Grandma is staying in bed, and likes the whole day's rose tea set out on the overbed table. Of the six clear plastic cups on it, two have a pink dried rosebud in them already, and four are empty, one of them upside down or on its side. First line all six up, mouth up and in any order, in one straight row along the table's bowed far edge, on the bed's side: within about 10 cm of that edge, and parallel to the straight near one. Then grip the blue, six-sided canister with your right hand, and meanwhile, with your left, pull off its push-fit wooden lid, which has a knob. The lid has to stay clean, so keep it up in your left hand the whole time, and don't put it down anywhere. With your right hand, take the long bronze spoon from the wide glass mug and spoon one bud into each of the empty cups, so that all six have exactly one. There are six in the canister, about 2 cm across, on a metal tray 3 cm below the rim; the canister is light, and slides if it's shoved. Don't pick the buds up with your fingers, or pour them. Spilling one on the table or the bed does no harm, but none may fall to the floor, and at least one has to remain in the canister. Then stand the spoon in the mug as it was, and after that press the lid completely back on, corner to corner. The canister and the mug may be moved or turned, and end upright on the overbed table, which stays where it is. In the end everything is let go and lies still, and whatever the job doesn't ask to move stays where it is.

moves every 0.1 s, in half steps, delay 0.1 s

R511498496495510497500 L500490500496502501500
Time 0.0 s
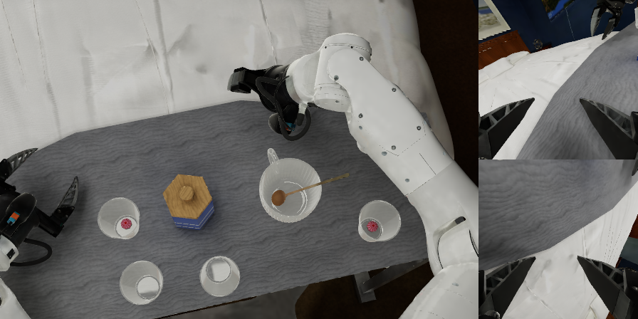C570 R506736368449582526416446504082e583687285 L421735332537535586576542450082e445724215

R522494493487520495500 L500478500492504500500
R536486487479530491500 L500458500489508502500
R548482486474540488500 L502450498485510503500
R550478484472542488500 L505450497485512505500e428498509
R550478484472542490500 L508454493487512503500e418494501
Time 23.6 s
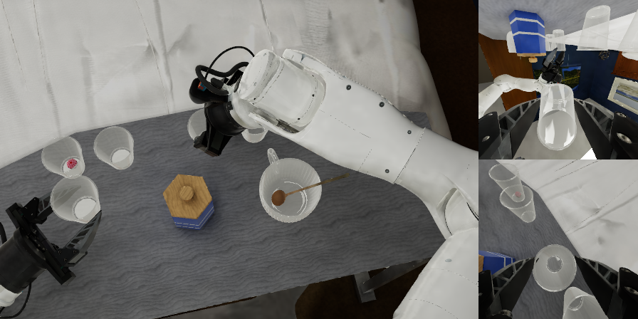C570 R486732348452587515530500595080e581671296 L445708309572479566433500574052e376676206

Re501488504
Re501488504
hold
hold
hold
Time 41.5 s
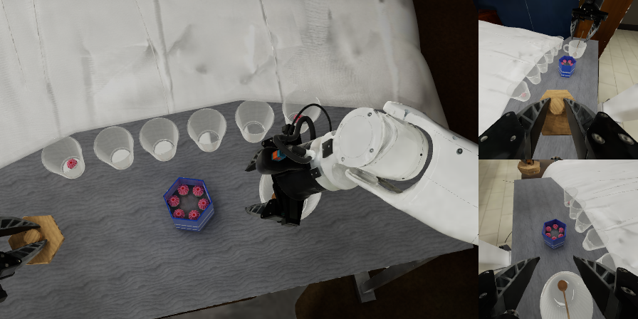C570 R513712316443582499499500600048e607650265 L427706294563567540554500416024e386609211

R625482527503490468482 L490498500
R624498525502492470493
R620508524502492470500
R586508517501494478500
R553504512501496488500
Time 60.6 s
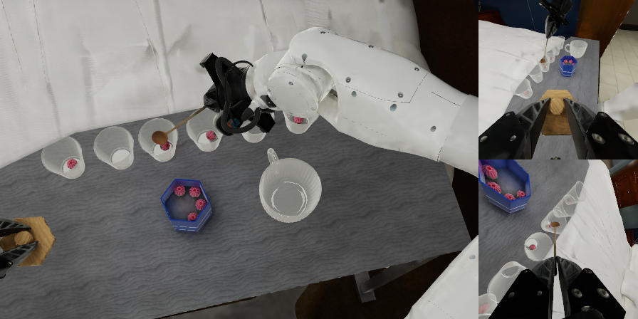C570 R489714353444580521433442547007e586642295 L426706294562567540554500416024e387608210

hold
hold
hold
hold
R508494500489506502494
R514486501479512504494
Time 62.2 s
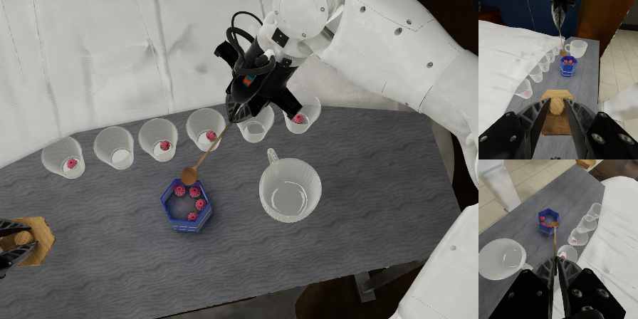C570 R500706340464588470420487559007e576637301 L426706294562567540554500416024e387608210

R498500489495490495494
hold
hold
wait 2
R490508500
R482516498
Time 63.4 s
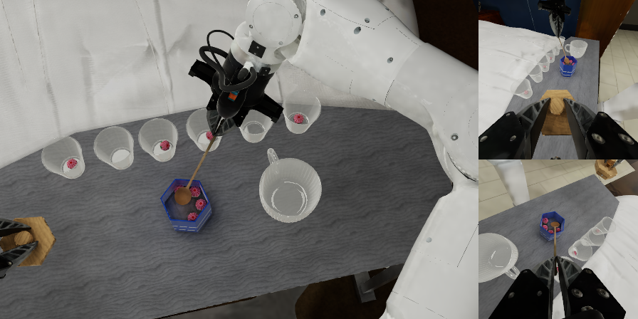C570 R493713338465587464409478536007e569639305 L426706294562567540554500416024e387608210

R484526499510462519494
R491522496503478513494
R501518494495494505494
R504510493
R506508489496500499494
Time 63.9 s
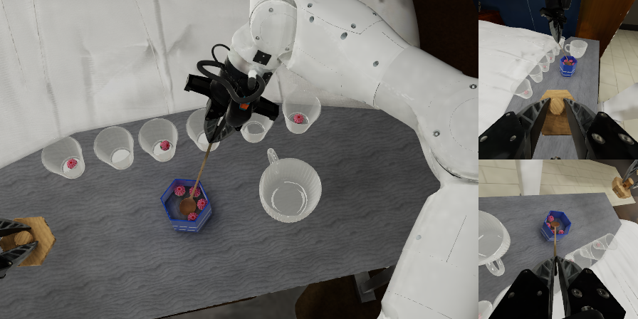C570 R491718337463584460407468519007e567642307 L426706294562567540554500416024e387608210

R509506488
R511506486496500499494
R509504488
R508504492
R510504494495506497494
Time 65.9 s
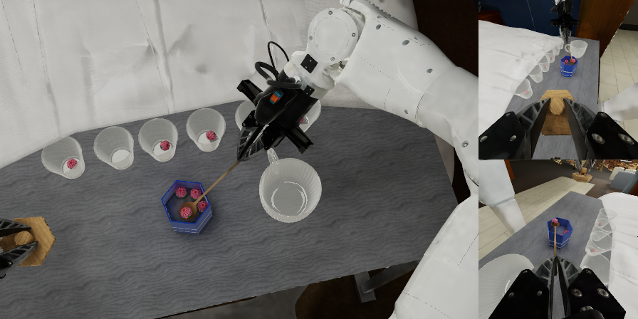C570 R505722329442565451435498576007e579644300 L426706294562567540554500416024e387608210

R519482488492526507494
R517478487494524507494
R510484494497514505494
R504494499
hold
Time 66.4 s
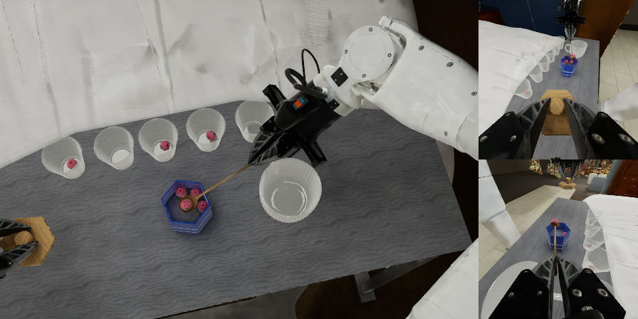C570 R508719327432561458447499585007e587643295 L426706294562567540554500416024e387608210

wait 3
R490496508
R480496516500502498494
R456494533500506498494
R437492546502510500494
R427494552502510498494
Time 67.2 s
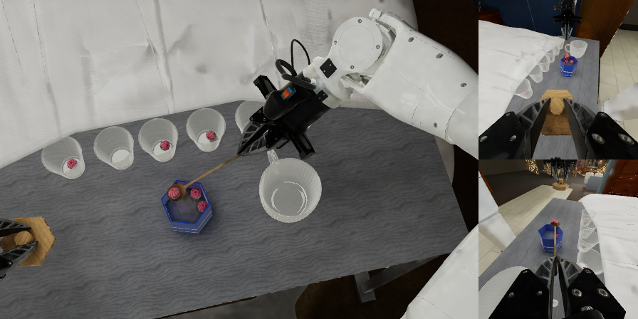C570 R500717334430561462452499588007e581643298 L426706294562567540554500416024e387608210

R425496551500510498494
R421502552500508498494
R423510553500508498494
R427512545503508495494
R435512537504508491494
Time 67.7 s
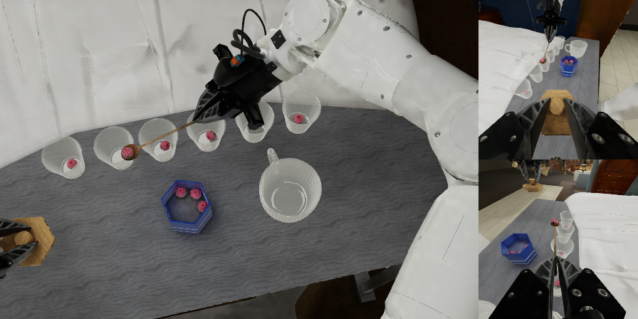C570 R482718347429563470461499592007e568643306 L426706294562567540554500416024e387608210

R449504518509504479494e460492514
R464500504513500470494e468474507
R470488496517496469494
R475488493519496467494
R481488492525490479494
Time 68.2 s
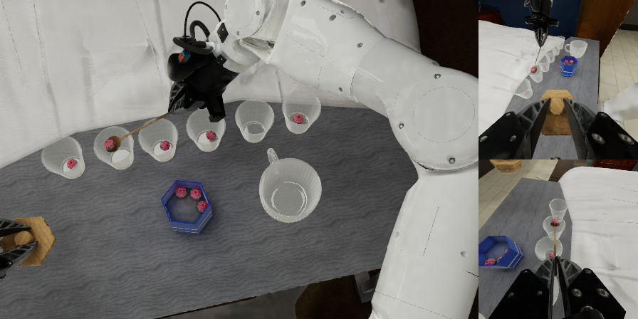C570 R473718350447582480463499593007e559638309 L426706294562567540554500416024e387608210

R485488495529484490494
R492492498530482494494
R492490498532482495494
R494490499533478499494
R496490499534476501494
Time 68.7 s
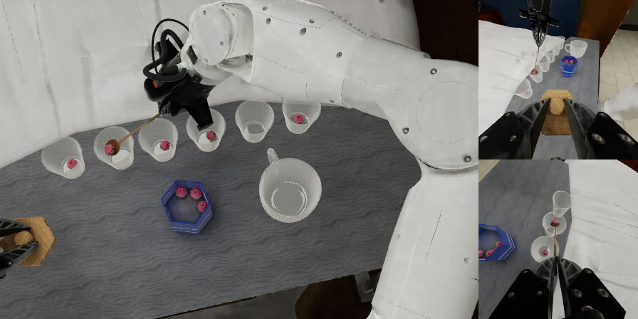C570 R470716349453588497448475582007e559631307 L426706294562567540554500416024e387608210

R498494500536474506494
R496492499537468508494e535502489
R500494502537468508494e537506488
R496492501536468512494
R500496498529474508494
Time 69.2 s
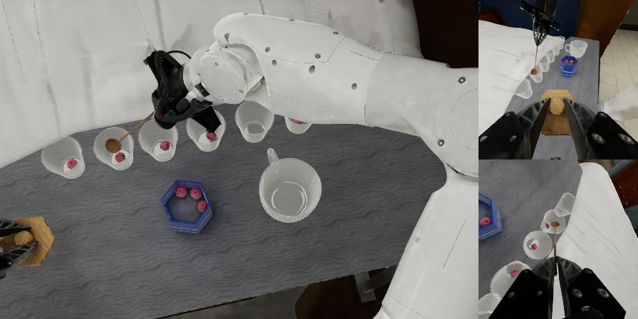C570 R469714350445583513432447550007e565629304 L426706294562567540554500416024e387608210

R502498498521482505494
R500498500512492503494
hold
hold
hold
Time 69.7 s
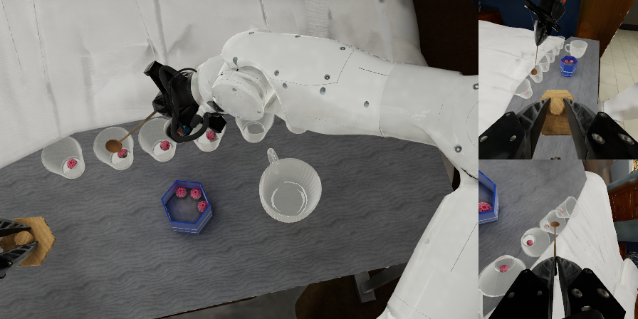C570 R469714350442580516430441540007e568629303 L426706294562567540554500416024e387608210

R508494502492506500494
R514488503481512502494
R521474509471520504494
R526468512462524504494
R529466506462528504494
R533470499462532504494
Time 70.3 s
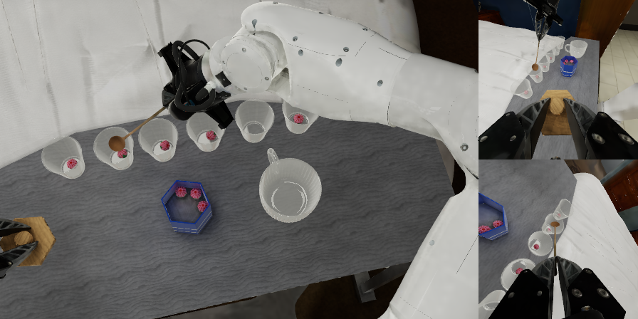C570 R475709350443582504441455567007e572630301 L426706294562567540554500416024e387608210

R545478473467536501494
R553486452474540498494
R559492427476540497494e581514448
R565494420478544497494e587524437
R563492418478544499494
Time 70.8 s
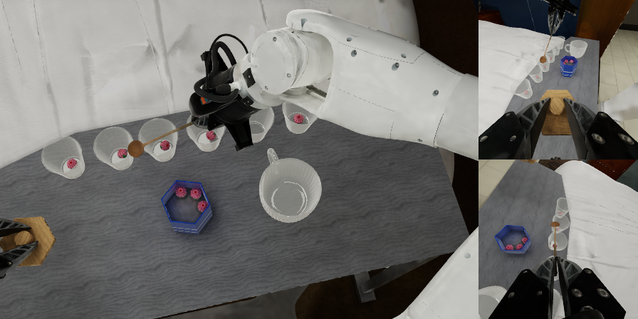C570 R489707336446584504471477593007e585632292 L426706294562567540554500416024e387608210

R563492418478544497494
R563494418478544497494
R563494418478544497494
R560496421480544498494
R556496422480542498494
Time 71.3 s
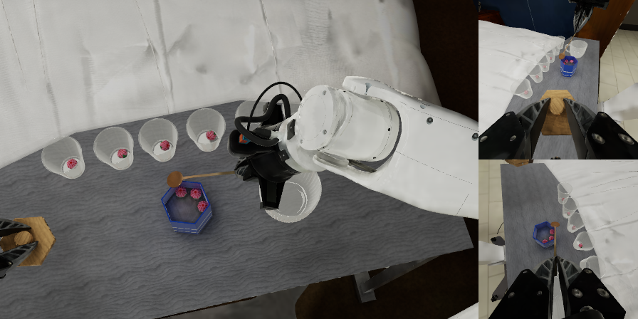C570 R506706315453588507511498599007e602640274 L426706294562567540554500416024e387608210

R539496443485528501494
R521496470491516504494
R511496486496510501494
R503494495e502480492
R501486504505502497494e498480498
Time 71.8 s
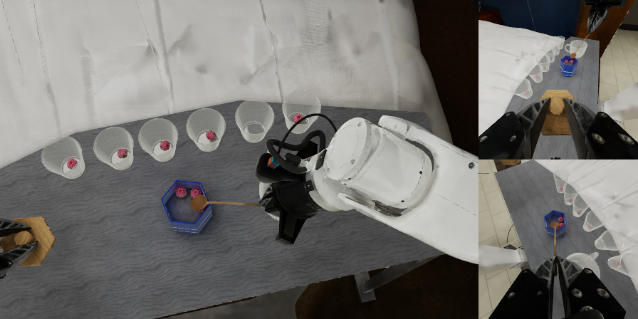C570 R512708306454589505526508596007e608647262 L426706294562567540554500416024e387608210

R500486508506500499494
R499496504
hold
hold
hold
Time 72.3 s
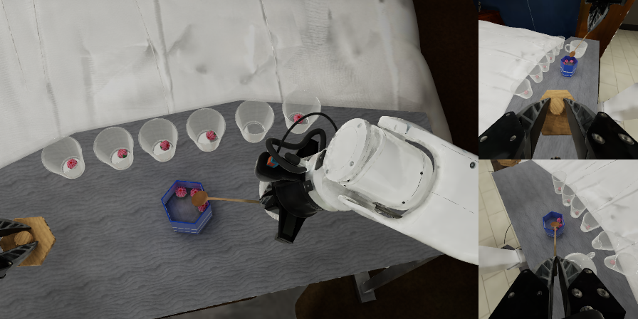C570 R512706307454589508526505596007e607644263 L426706294562567540554500416024e387608210

R491508494
R482516488
R478530481490512500494
R474538480484526500494
R480542481477534501494
R483542482472538504494e477454532
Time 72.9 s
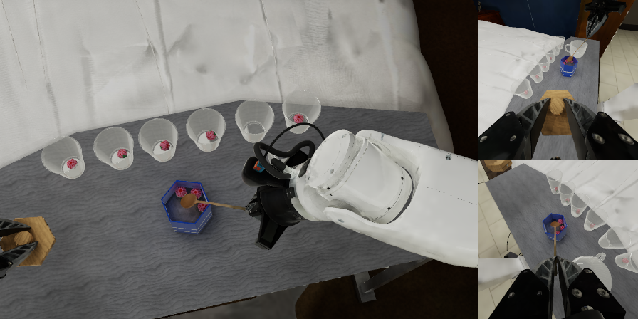C570 R505712304453588507542515589007e605638267 L426706294562567540554500416024e387608210

R489534495483526504494e480462524
R501524506494512501494
R500518510501504504494
R500516510505498507494
R500516510507498508494
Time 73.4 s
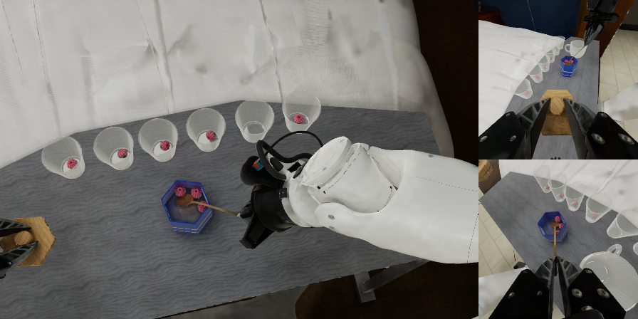C570 R503718305449586508551523583007e603635270 L426706294562567540554500416024e387608210

R499514512508500508494
R498512508505500507494
R499508504503498507494
R503508503509496506494
R506508501515496507494
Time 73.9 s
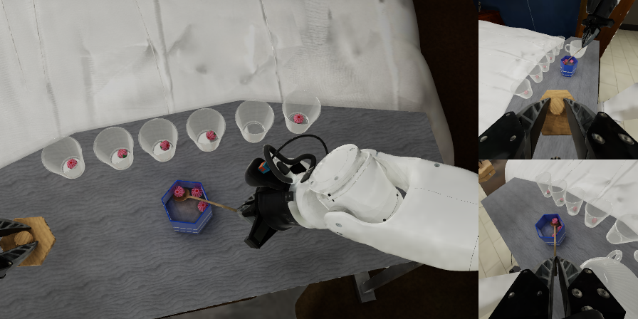C570 R503720307444582513547519586007e605645264 L426706294562567540554500416024e387608210

R506508499520492511494
R506506501524490513494e514648397
R500502500522494519494
R509508498521492517494
R511506496517492518494
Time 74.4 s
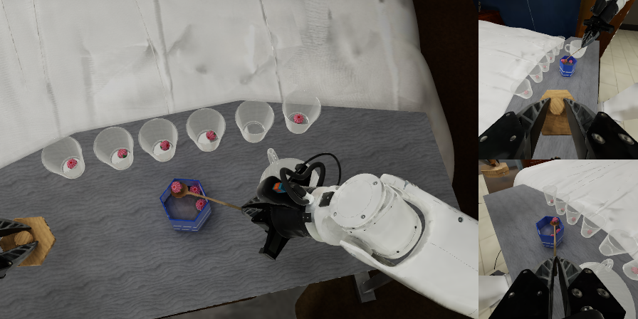C570 R505721308434571524536503593007e609667246 L426706294562567540554500416024e387608210

R515500499515492518494
R516490500509494514494
R515482497504498511494
R508488500
R504498501
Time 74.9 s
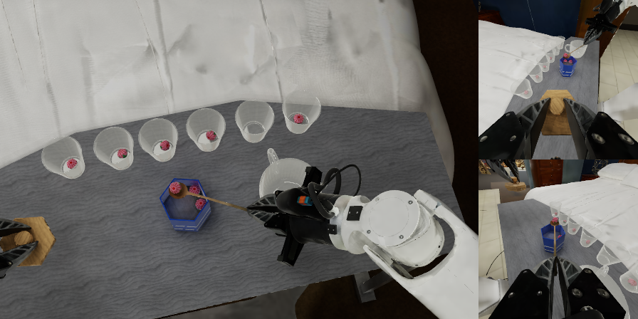C570 R507718307425561525531499595007e608671234 L426706294562567540554500416024e387608210

hold
hold
R510500510
R519498518
R538496543
R548492560
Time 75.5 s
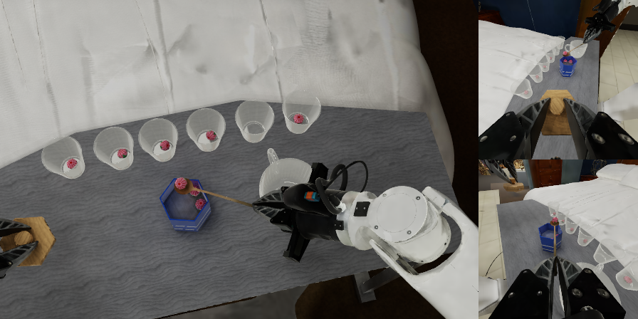C570 R511718310424560525531500595007e608670234 L426706294562567540554500416024e387608210

R558492572501500496494
R561492575
R561496577
R561500575
R562504573
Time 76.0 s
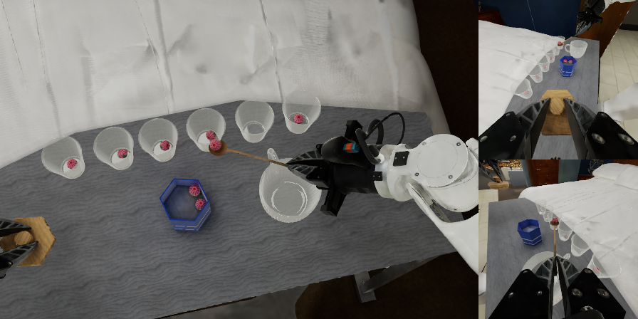C570 R526717328425561525530499595007e609665244 L426706294562567540554500416024e387608210

R562508573e504450558
R551508564498502491494e501444562
R541512554495500485494
R515504534493498476494
R498502520489500465494
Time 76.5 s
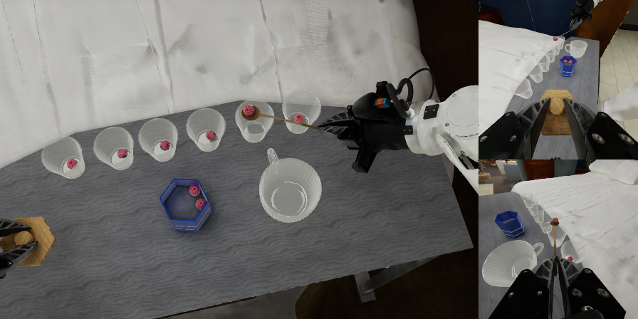C570 R537719343431569523532500595007e609654257 L426706294562567540554500416024e387608210

R483492513492498463494
R479488510494494464494
R482488506507490469494
R486488507518484473494
R489490504519482478494
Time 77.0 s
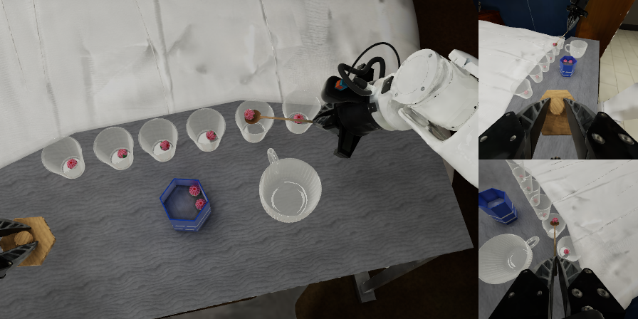C570 R534718345454586521525490596007e606645267 L426706294562567540554500416024e387608210

R490488506521482478494
R493490505525480479494
R493490505529476480494
R495492503531472482494
R497492503534470483494
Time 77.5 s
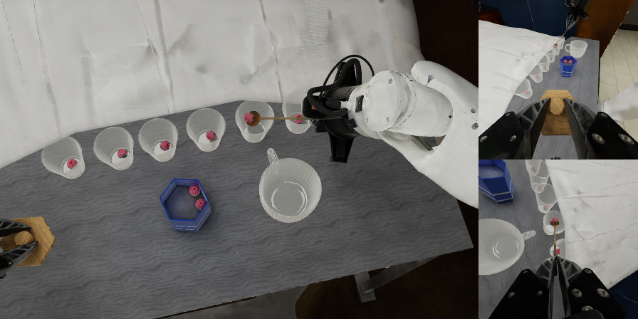C570 R533715347465587535500463593007e606645266 L426706294562567540554500416024e387608210

R498494502534470483494
R496494501534468485494
R498496502527476488494
R500498500518484492494
R498500500509490496494
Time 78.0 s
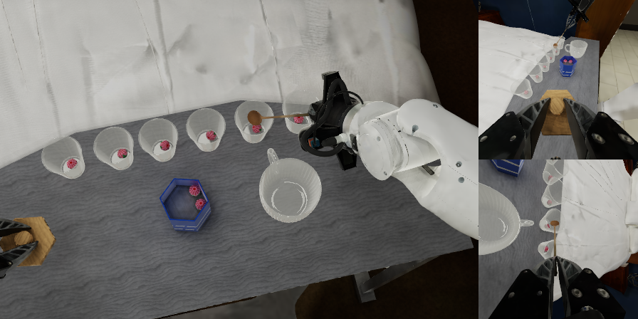C570 R533714348467580550472441576007e608651261 L426706294562567540554500416024e387608210

hold
hold
hold
R505494495492506507494
R512488492487512514494
R521474496481522522494
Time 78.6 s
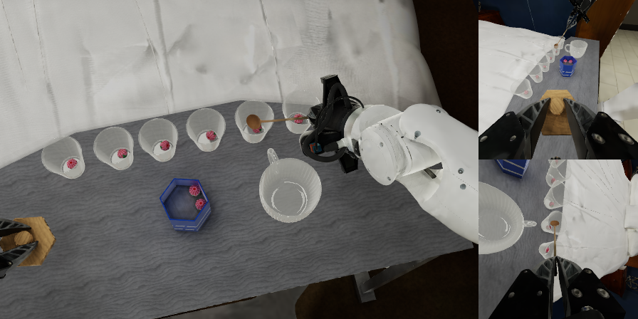C570 R533713346464581547476444579007e609653259 L426706294562567540554500416024e387608210

R526468493473528529494
R529464488471526529494
R532466483470522524494
R535476461466508513494
R538482441462494504494
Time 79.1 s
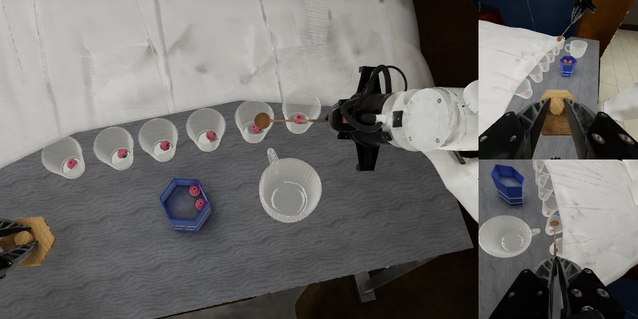C570 R540707339455585529501468595007e609658254 L426706294562567540554500416024e387608210

R536488430461486500494
R536492428462484496494
R528494447472488496494
R517496469482492498494
R507498485492496500494
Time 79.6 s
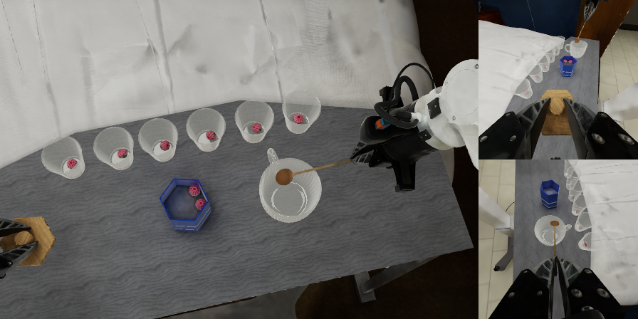C570 R548706323455589498489497599007e609658254 L426706294562567540554500416024e387608210

R503498497
Re500490500
Re500488500
R500504498
hold
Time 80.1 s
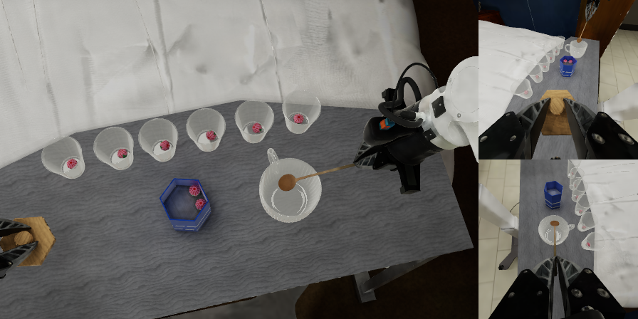C570 R548706322455589497488498599007e610656254 L426706294562567540554500416024e387608210

hold
hold
hold
R494516501500500492494
R488534499502500482494
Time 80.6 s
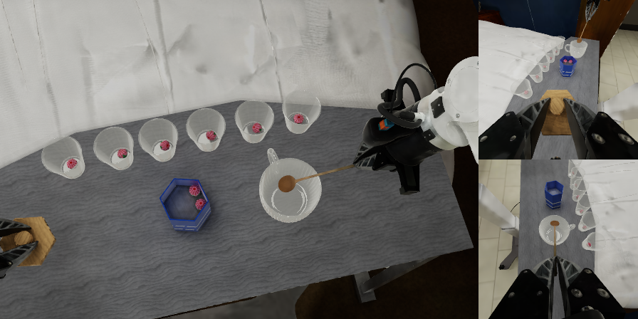C570 R548706323457590498489497599007e609655256 L426706294562567540554500416024e387608210

R479554493504498474494
R473566492502498472494
R480558489500496480494
R488546491498496489494
R495530495
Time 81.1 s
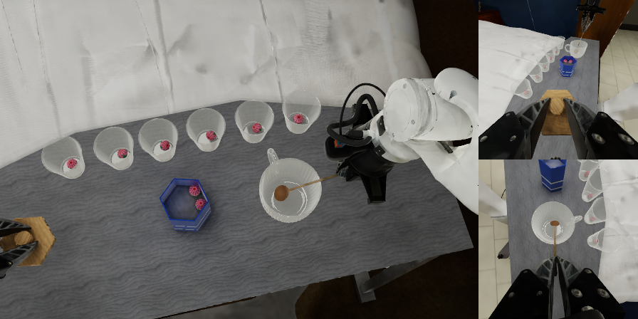C570 R543720322473596500488497599007e608650261 L426706294562567540554500416024e387608210

R497518495
R498508498500500500519
R500504498500500500519
R500502498500500500514
hold
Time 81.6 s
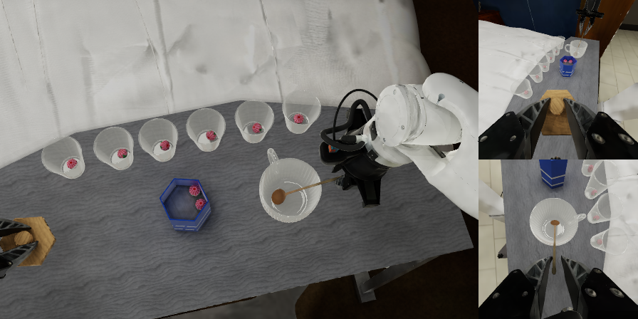C570 R543722322474597499488497599024e608650262 L426706294562567540554500416024e386608210

hold
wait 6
R502480500 L523504509500502500490
R504458499499500504500 L546506516
R471450500498500520540 L582510526500506498490
R441454499496500536540 L603514537500508498490
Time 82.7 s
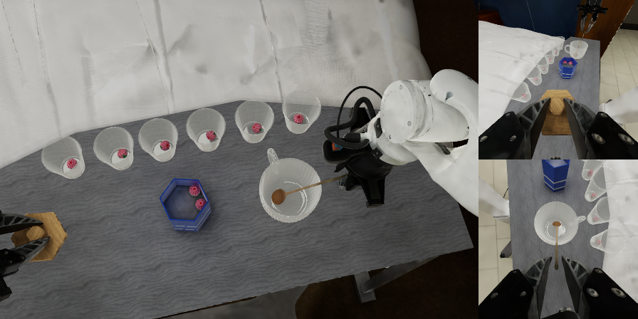C570 R541716321468595497487499599038e608650261 L434707298562568540553501415024e384612215

R421462497495500544540 L615514537498510498490e456566560
R411470497492500545524 L615514537498510498490e467562577
R411478493490500545511 L616512540501510496490
R416480492491498543500 L615516537500510498490
R442488493494498529500 L615518535500510500490
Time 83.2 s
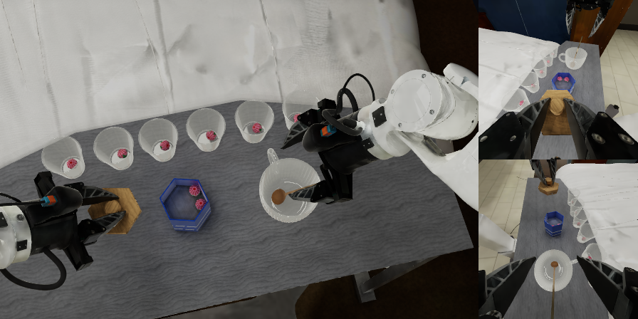C570 R517707319432572492487499599081e608649262 L462711309565567536547501412024e381621235

R464494494494500517500 L613518535498508500490
R482498496496500507500 L590524528498508500490e540518597
L569528521500506500490e531526574
L534526512
L514518503
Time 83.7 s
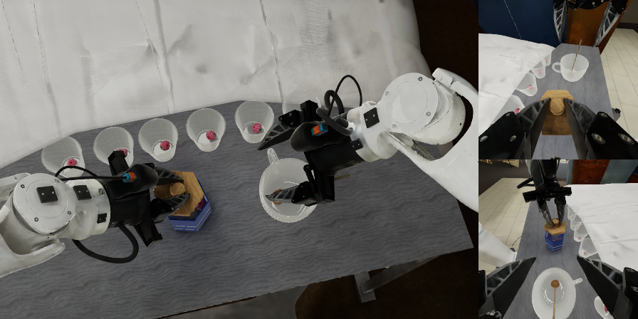C570 R513706319427567490486500599081e607648264 L482717315567567532543500410024e389623257

L502510502
L502504500
hold
hold
L500504500
L500510498500504498490
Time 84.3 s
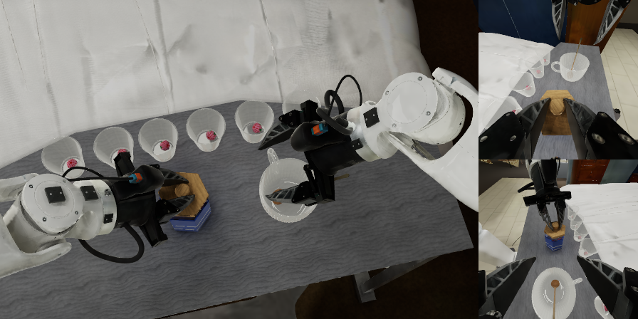C570 R513706319427567490486500599081e607648264 L482718316567567532543500410024e390624259

L498514498
L497518497
L500518498
L500518500
L498518500499500504490
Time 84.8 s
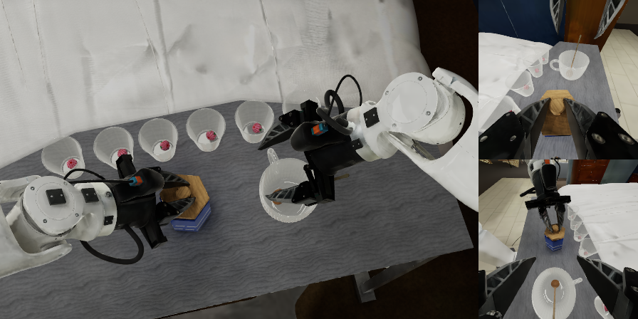C570 R513706319427567490486500599081e607648264 L482721315568566531541500409024e390626261

L495522497499500506490
L495520497497500505490
L493522496495498505490
L493516496
L491516494
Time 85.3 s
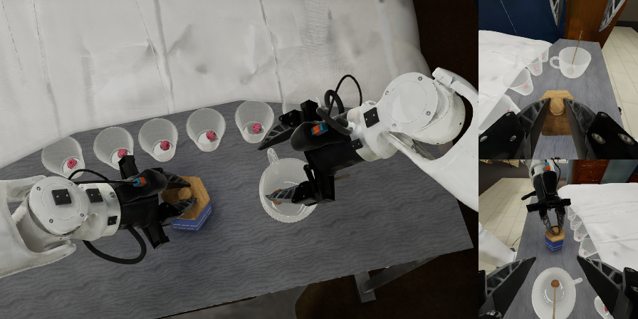C570 R513706319427567490486500599081e607648264 L483723316567568531541500409024e391626262

L491516494
L491516494
L491516494
L491516494
L491516494
L491516494
L491516494
L491516494
L491516494
L491516494
L491516494
L495508497500500502490
L500502500500500500490
L500502500500500500527
L498502498498500500527
L498502498498500500522
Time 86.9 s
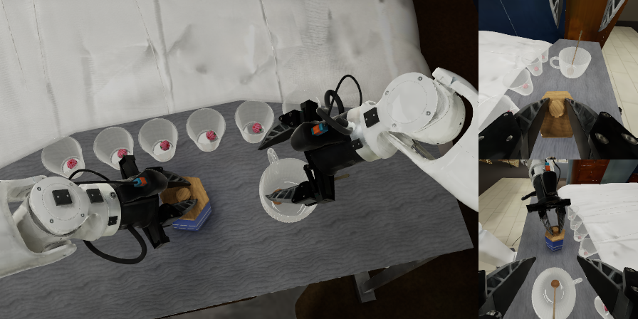C570 R513706319427567490486500599081e607648264 L483723316567567531541501409045e391626261

L498502500500500500505
L483484492
L468464485
L440444473
L416434463
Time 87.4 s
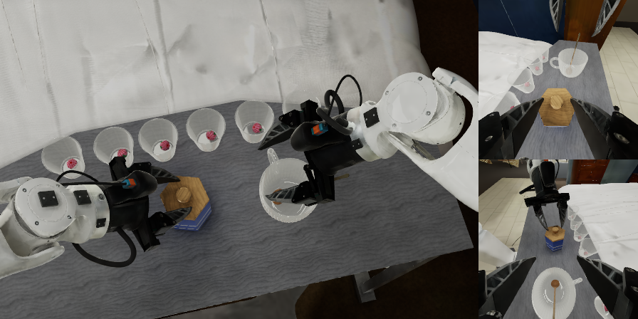C570 R513706319427567490486500599081e607648264 L476717312567568530540500409049e386625251

L405434459
L403436458
L407440459e451562340
L410440462e462594346
L440452477
